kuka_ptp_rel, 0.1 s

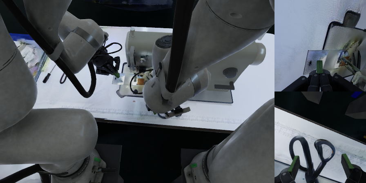R joints 45 0 -11 -171 -2 163 -165, 231 -72 24, -10 -7 -99, -39 92 -3, 88. L joints 6 13 -10 -151 -62 152 43, 392 143 26, 1 -45 -89, 23 -87 44, 0. Camera -105 0 723, 51 6 -86, 6 -100 -3

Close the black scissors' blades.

R: PTP_REL {A1 0.44, A2 -0.04, A3 -0.46, A4 -0.04, A5 -0.06, A6 0.00, A7 0.00}
R: GRIP(87.9)
